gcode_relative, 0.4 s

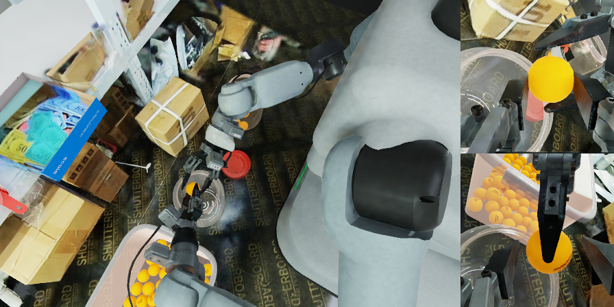R 315 259 280, 3 85 -52, 75 33 57, 62. L 316 258 279, 46 -78 -42, -41 -60 69, 37. Camera 114 382 1009, 20 -36 -91, -87 -49 0

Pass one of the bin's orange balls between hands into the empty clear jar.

T1 G91 G1 X-0.3 Y0.8 Z0.1 A0.0 B0.0 C0.0 S62.0
T2 G91 G1 X0.2 Y0.4 Z-0.2 A0.0 B0.0 C0.1 S32.2
